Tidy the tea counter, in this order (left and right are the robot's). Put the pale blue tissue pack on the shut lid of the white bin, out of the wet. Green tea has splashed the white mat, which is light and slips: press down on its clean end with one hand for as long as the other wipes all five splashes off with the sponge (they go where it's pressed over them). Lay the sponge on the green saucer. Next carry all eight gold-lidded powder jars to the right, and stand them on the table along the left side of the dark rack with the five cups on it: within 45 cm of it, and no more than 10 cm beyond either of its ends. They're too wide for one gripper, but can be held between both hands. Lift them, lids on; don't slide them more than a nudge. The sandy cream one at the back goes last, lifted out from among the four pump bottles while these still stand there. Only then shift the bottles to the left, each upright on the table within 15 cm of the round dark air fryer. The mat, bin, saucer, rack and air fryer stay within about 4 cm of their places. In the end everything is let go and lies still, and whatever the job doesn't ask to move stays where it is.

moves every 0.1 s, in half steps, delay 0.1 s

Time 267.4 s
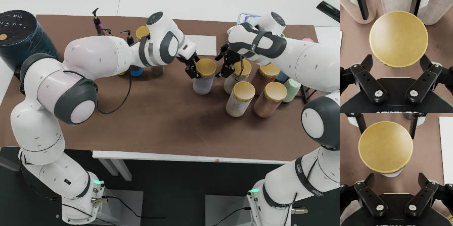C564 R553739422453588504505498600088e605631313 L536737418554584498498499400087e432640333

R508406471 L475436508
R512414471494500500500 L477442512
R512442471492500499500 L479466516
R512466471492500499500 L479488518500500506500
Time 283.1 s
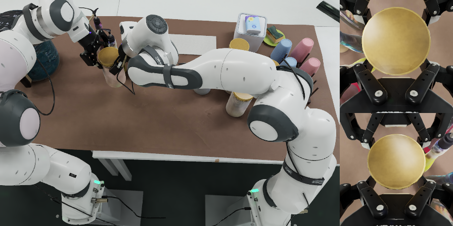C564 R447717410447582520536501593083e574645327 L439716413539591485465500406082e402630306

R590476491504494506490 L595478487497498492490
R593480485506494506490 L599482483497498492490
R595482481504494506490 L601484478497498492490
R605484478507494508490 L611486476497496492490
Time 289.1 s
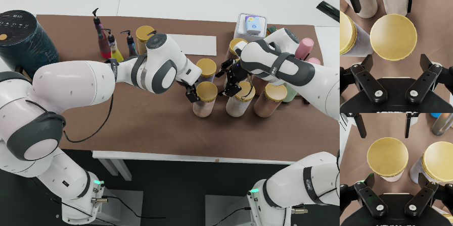C564 R551730392445584498495500600088e616629288 L532728385545589502505500400087e420631310

R514472471 L496482522
R512488473 L496498524
R512496473 L496504526
R512496473 L496504526
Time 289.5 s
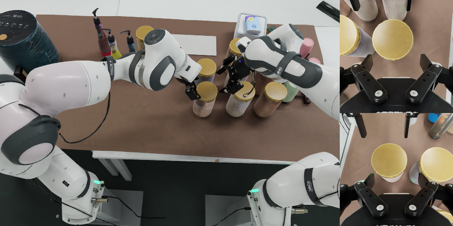C564 R551725392445583498495499600088e618629285 L531724385546589502504500400087e418631308

R510496477 L498504524
R509496481 L503504518
R505498486 L507506512
R503500490 L508506505
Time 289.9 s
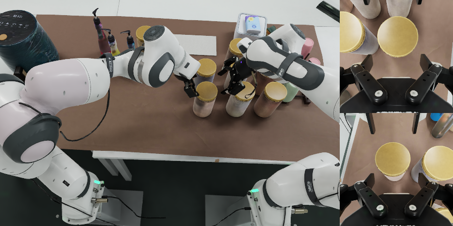C564 R552724390445584497495500600088e618630283 L530724388544590502505500400087e418631309

R502502496 L506506502
L504502500
R498502504
R498502504 L500496496
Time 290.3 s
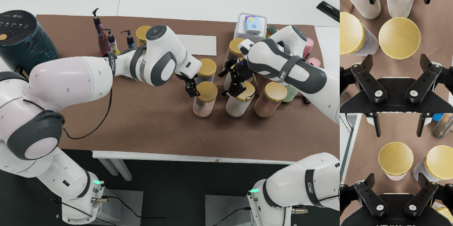C564 R553724388445584497495500600088e619630281 L531725389544590502505500400087e419631311

R498502506 L500498496
R498502506 L500498496
R498502506 L498498496
R498502506 L498498496
R498502506 L498498496
R498502506 L498498496
R498502506 L498498496
R491492511 L501484514500500500495
R481482515502500498500 L502472530500500500495
R468470524504500498491 L502456554
R460464531504498496491 L500446574
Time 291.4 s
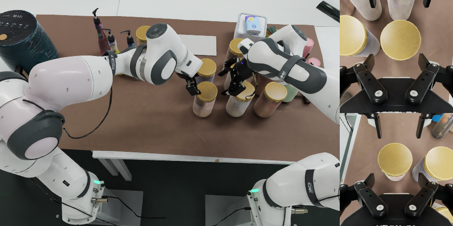C564 R552723389445584498495500600088e619630281 L532722390544590502504500400082e419631311

R455462535504496496491 L500444586
R451466546504496494492 L501450592498502502500
R448468552504496494492 L503456596
R446470556502496496492 L503458596
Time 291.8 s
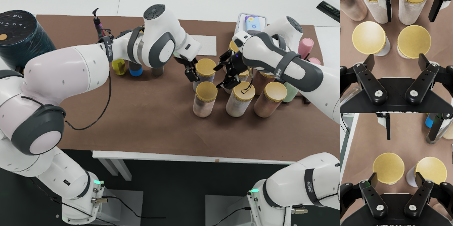C564 R547717393447585501495496600075e617629283 L530712400544590503505501400082e420632314

R455480545 L506472578
R455484547500496496492 L500474576498506500500
R456486551502496496492 L492472579498508500500
R450482558502496496493 L485466589498510500500
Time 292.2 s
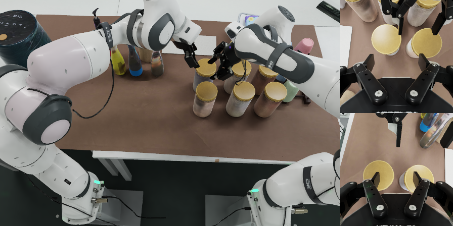C564 R541713400449586502494494600066e614629289 L529706410544590502506500400082e422633319

R455486547 L488474575500510500500
R456490553500496496492 L482476578500510500500
R456492557502496496492 L478478578500510500500
R453490564502496496493 L470474586500512500500
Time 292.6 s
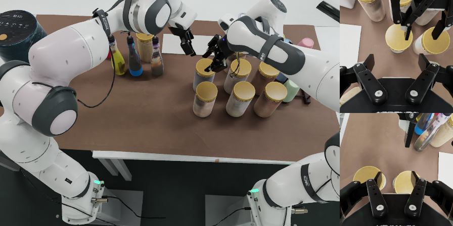C564 R536711407450587503493492599058e610629295 L525701420543590501505499400082e423634324

R458492553 L477480574502510500500
R456494555500496496493 L469482574502512500500
R456496559500496496493 L463486573502512500500
R453496564502496496493 L454484578500514500500
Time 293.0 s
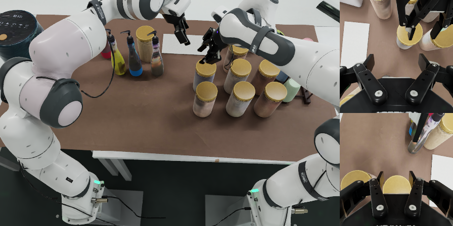C564 R532709415451587504491490599051e607629303 L520696429543590501503499400082e424636329

R458498551 L463490567500512500500
R456502551500496496492 L459492565500512500500
R452504556500496496492 L455496566502512500500
R448504560500496496493 L443496570502514500500
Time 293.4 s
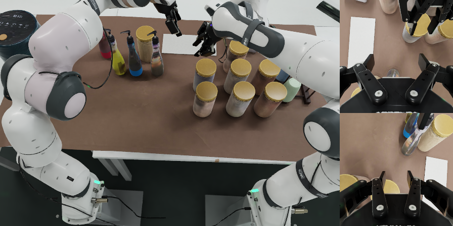C564 R527709423453588506490489599043e603631310 L512694438542591500501499400082e424638334

R456504549 L454498558502512498500
R454508550498496498493 L450502558502514498500
R450512552498496498492 L448506558500514498500
R446512556500496496493 L440508563500516498500
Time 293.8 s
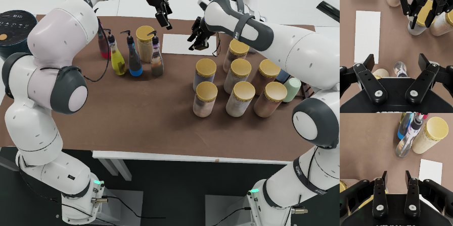C564 R522710431453588506490487599036e599633317 L502693445540592499499500400082e424640338

R453512546 L454508554500514498500
R449514546498496496492 L452514556500514496500
R445518546498496498492 L450522554500516496500
R442520552498498498492 L442528558502516496500
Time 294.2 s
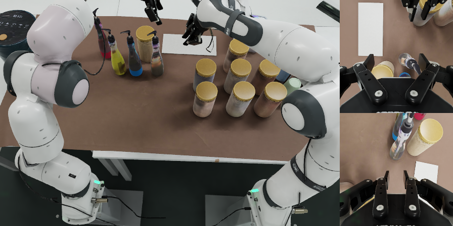C564 R517712438454589507489487598028e595636325 L492694452539592498495499400082e423642342

R451516542 L456524549502514496500
R449520542500498496492 L455532545500516496500
R445522544500496496492 L455540541500516496500
R439524547500496498493 L447548546500518496500
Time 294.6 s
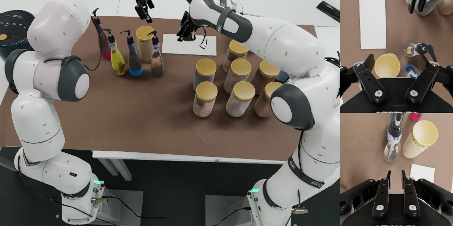C564 R511715444455589507489486598020e591641332 L483698458537593496492499400082e421644347

R447520538 L459542539502516494500
R447526538498498498493 L461550537502516494500
R445528540498498496493 L462556533502516494500
R439530543498498496493 L458566533502516496500
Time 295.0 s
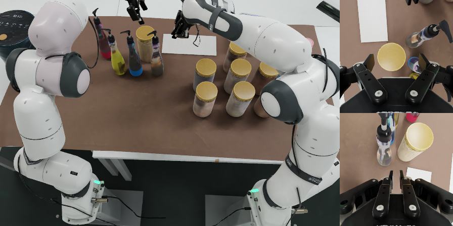C564 R505718450455589508488486598012e587646338 L475705463536593494487499401082e420647350

R446524534 L468556528502514494500
R448526532500496498492 L470560524502514494500
R452524528500496498492 L476560522502514494500
R456520523498496498492 L477560520504512494500
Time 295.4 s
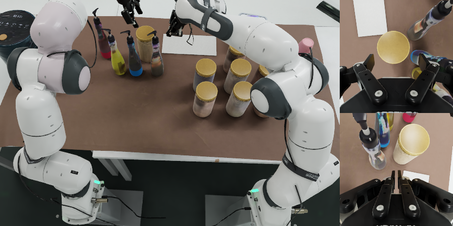C564 R500722456455589508488486598005e584652344 L468713465534594492483498401082e419649353

R457518521 L481558517504512494500
R461514517 L483550515504510494500
R469510512 L489536511504510494500
R471510508 L493532511504508494500
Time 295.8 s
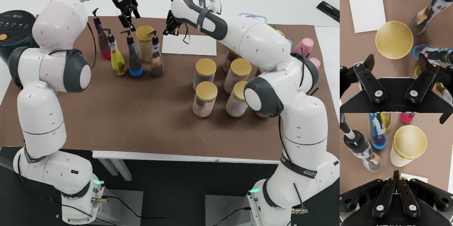C564 R496724459455589507488486598001e581657348 L465719467534594491480497402082e419651355

R472508504 L495528510504508494500
R474508502 L495530510504508494500
R474508502 L493532511504508494500
R474510502 L493532511506508494500
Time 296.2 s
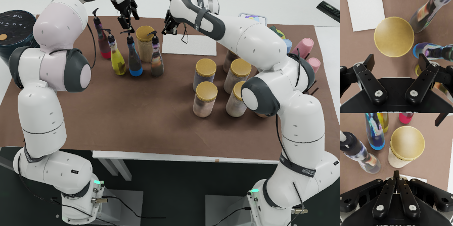C564 R495725461455589507488486598001e580660350 L463722467533594490479497402082e419651356

R474510502 L493532511506508494500
R476508500 L495528508504508494500
R478506498 L496522506504508494500
R480504496 L499516508504506494500
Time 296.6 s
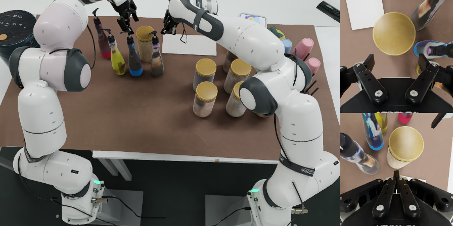C564 R493726462455589507488486598001e579661351 L462725467533594490478497402082e418651356

R481504493 L501514508504506494500
R481504493 L501514508504506494500
R481504491 L501514508504506494500
R484504495 L500512506504504494500
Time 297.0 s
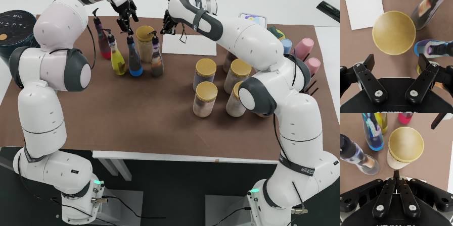C564 R493726461455589507487486598001e579662351 L462725468533594490477498403082e418651356

R490502499 L504508504502502494500
L506502502
L506498500
R504500502 L504496500
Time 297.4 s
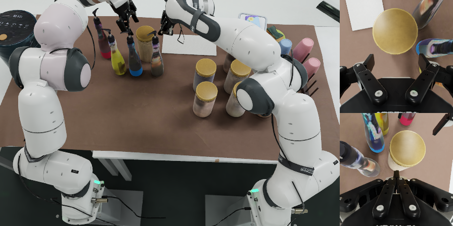C564 R490727461456589506486487598001e578663352 L462727468535593491476499403082e418652357

R504500500
R504500500
hold
hold
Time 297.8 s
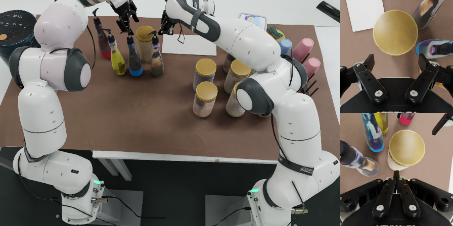C564 R491727461456590506486487598001e578664352 L462727468536593491476500403082e418652357

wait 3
R500522496 L502520500
R498544494 L504544500
R496564496 L508564499
R492572499 L512572497
R490560501 L514562497
R486546503 L520548495
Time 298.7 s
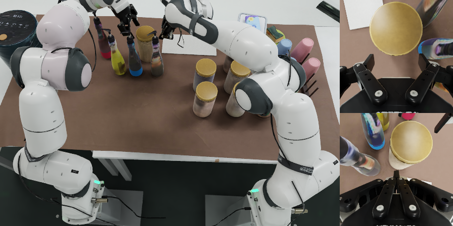C564 R491735461457590505487489599001e577665352 L462734468536593491476500403082e419652357

R482532503504498504500 L524536494
R480524505506498504500 L525528492
R482518505506498504500 L523522492
R480512505504498504500 L521516492
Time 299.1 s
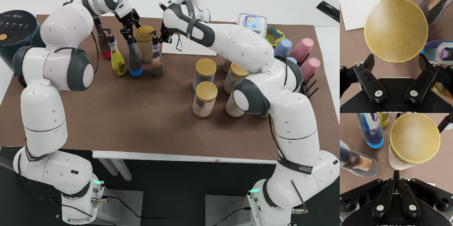C564 R490740461458590505488488599001e576667353 L465739468536593491476499403082e420653358

R480508505504498504500 L524512494
R479506510504498504500 L526510494
R477504512504498504500 L528510494
R477504514504498504500 L526510494
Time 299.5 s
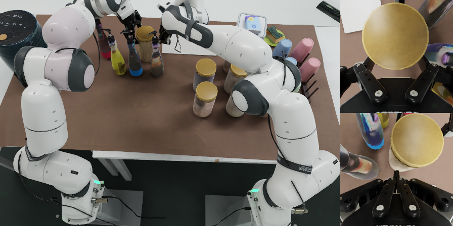C564 R488741460457590505487488598001e575668353 L467740467536593491475500403082e420653358

R479504514 L520508495
R485504511 L516508495
R489502509 L514508495
R491502509 L514508495
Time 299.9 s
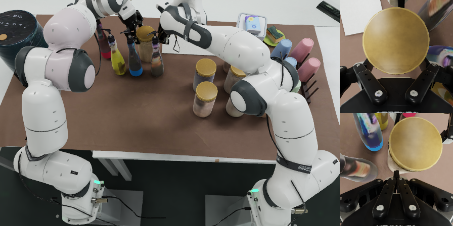C564 R487742461457590506487488598001e574669354 L468740467535593491475500403082e421653358

R491500509 L514508495
R492500507 L512508495
R492500507 L510506495498498500489
R492500505 L510506495498498500489
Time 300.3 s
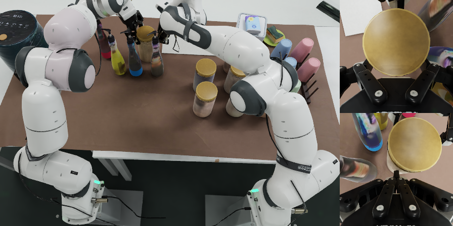C564 R486742461457590506486487598001e574670354 L469741467536593491475500403083e421653358

R492500505 L508506495498498500489
R492500505 L508506495
R492500503 L508506495
R492500503 L508506495
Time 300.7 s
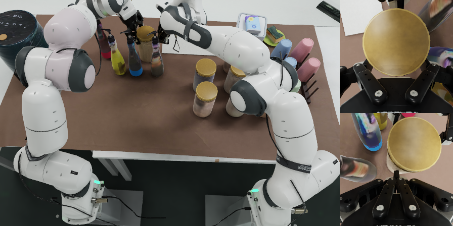C564 R486742462457590506486487598000e574670354 L469741467536593491476500403082e421653358

R492500503 L508506493
R492500503 L508506493
R492500503 L508506493
R492500503 L508506493
R492500503 L508506493
R492500501 L508506493
R492500501 L508506493
R492500501 L508506493
R492500501 L508506493
R492500501 L508506493
R492500501 L508506493
R492500501 L508506493
R492500501 L508506493
R492500501 L508506493
R492500501 L508506493
R492500501 L508506493
R494484500 L506486496
R496468500 L506466498
R504444502 L512442497
R510420501 L520418499
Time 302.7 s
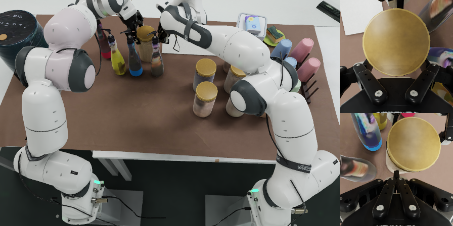C564 R487741462457590506486487598000e575670354 L469740467536593492477500403082e421653358

R540424497 L550416500498506500490
R566434495498504502500 L576424498498508500490
R561452489 L574444496498508502490
R572472477 L586460498500508502490
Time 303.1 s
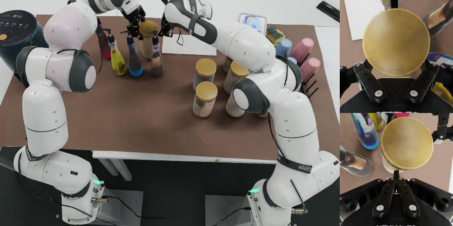C564 R492733466456590509488485598000e577668354 L474733468536593491477500403082e422654358

R578484464496500500500 L590470503500508502490
R583490456 L595470507502508502490
R588488447496502502500 L600468503502508502490
R592486437496504504500 L602466498502508502490
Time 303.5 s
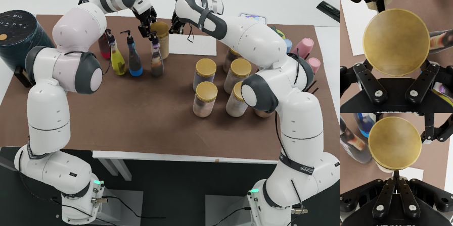C564 R504732468458590510490485598000e583662353 L487733466536593489474499403082e426656359

R589484429496506504500 L600464495502510502490
R586484419494506506500 L597464487502510502490
R584484410494506506500 L595464483504510502490
R581484406494506506500 L593464479504510502490
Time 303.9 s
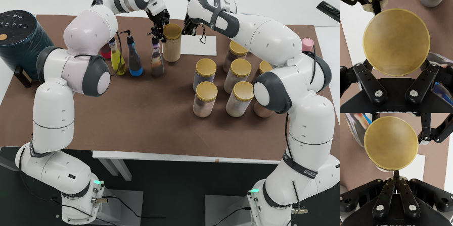C564 R519731465460591511492484598000e589653347 L501733462535593487471498404082e432660360

R581486402494508506500 L595466477504510502490
R581486400495508508500 L594466475504510502490
R581488400495508508500 L594468475504510502490
R583492404495508508500 L597472477506508500490
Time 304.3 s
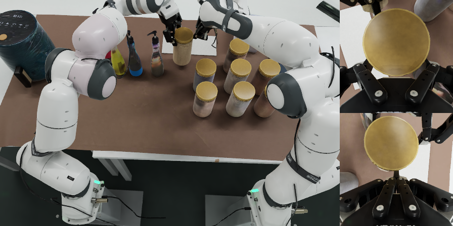C564 R532731459462592512496485599000e594645340 L514732456534593485466497406082e436662360

R583494406497508508500 L599476481506508500490
R582496412497506508500 L597478485506506500490
R582506418497506508500 L598488491506504500490
R581516424497504508500 L598498495506504500490
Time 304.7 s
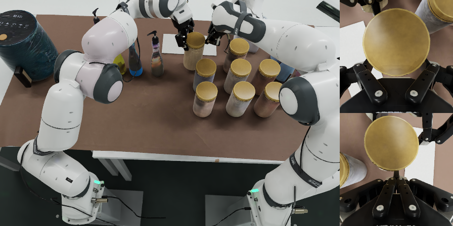C564 R545732452463592513498485599000e599639332 L528733450533593483463497407082e442665359

R557526434497504510500 L575506504506502500490
R534532441497504510500 L551512512508502499490
R510524449497502510500 L528506520508500499490
R497516454497502510500 L514496525508500499490
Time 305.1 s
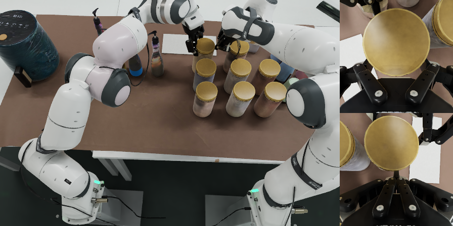C564 R555737448463592513499485599000e602637329 L537739447533593482462496408082e446670360

R491508459497502510500 L508490527510500499490
R491508459497502510500 L508488529510500497490
R491512459495502510500 L508494529510500497490
R491516459495500508500 L508498529510500497490
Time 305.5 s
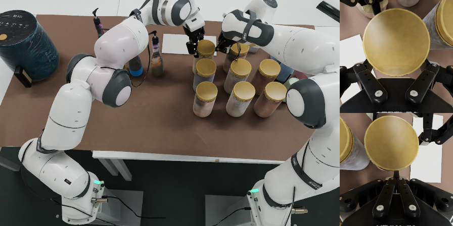C564 R556739448463592514500485599000e602637329 L538740446533593482461495408082e447671361

R491514459495500508500 L508498529510500497490
R491514459495500508500 L508498527510500497490
R491512459495500508500 L508498527510500497490
R491512459495500508500 L508498527510500497490
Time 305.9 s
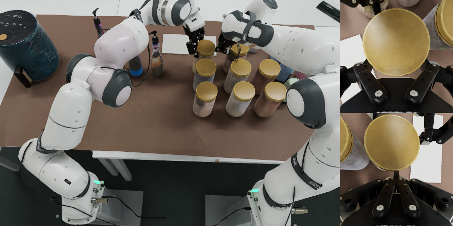C564 R556739448463592515500484599000e602637329 L538740446533593482461495408082e447671361

R493510458493502509500 L504498530510500497490
R495510456493502509500 L502498530510500497490
R499508456493500509500 L495498535510500497490
R503506456494500506500 L487498537510500497490
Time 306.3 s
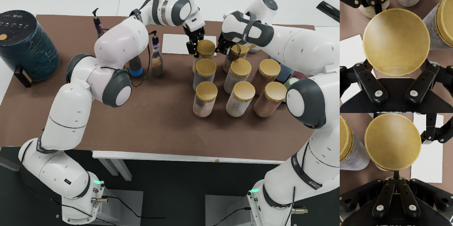C564 R556740447462591515500484599000e602637329 L538740446533593482461495408082e447671361

R511502453494500506500 L477498540510500499514
R517498453494500506500 L469496542510500499505
R521490454494502506500 L467490541510500499505e477496512
R525480458496502504500 L465482537508502499500e477494512
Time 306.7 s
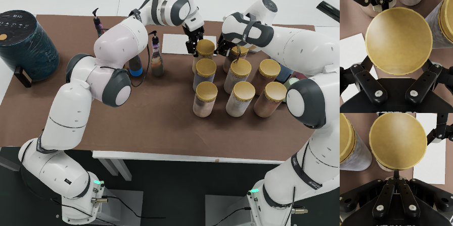C564 R555742446461591514500485599000e602637329 L537741448533593483463496407087e446671361

R525462460496502504500 L466464533508502499500
R525448462496502504500 L468450528508502501500
R527430462494502504500 L470426526508504503500
R529416464494502504500 L472406522508504505500
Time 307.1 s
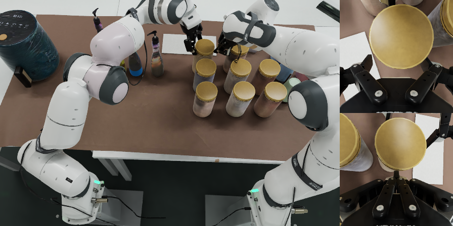C564 R555738445460591514499484599000e602636326 L536739450536592483463497407087e444671362

R530418466494504502500 L473402520506504506500
R530424470492504501500 L471408520506502506500
R530450472492506499500 L471436520507500508500
R534474475492506497500 L471462520507500508500
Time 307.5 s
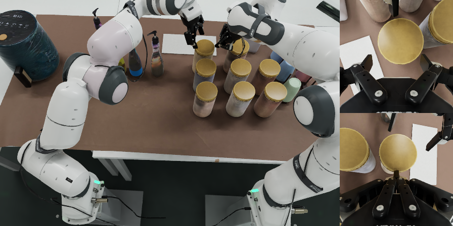C564 R554726444458589514499483599000e604634322 L536727450536592483462498408087e444670362

R536492477492506497500 L471480520505500508500
R536500477492504497500 L473488518505500508500
R536500477492504497500 L473488518505500508500
R536500477492504497500 L473488520505500508500
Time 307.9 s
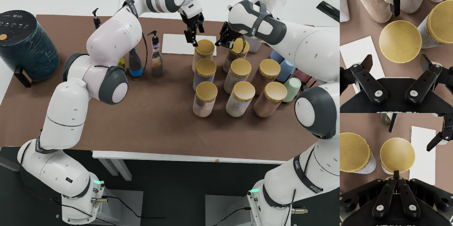C564 R555724443458590514499484599000e604634321 L536725450536592484462499408087e444670362

R533496480494504496500 L477488518504500506500
R521494484 L485492513
R509496485 L495498508
R501500488
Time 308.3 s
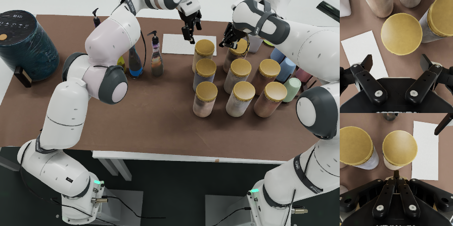C564 R559724442459591512501487599000e605633320 L532723452533593486462499408087e444670362

R499502492 L504504500
R498504496 L504502500
hold
R496502502
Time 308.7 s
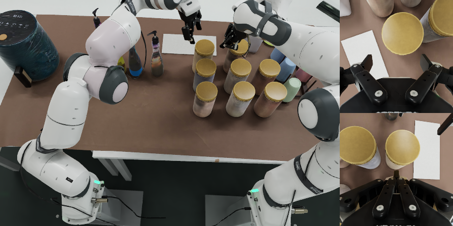C564 R559724440459591512501488599000e605633319 L533724453533593486462499408087e444671363

R496500504
R496500504
R496500504
R498500504
R498500506
R498500506
R498500504
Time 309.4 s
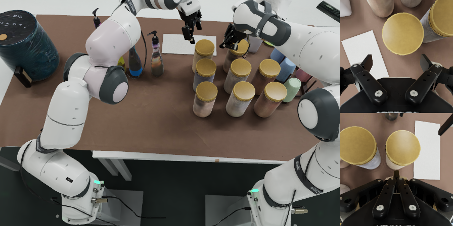C564 R559724440459591512501487599000e605633319 L533724453533593486462500408087e444672363

hold
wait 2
R500500502 L485484491500494498495
R502498502 L471470484500490498495
R502496504500500500514 L450450476500484496500
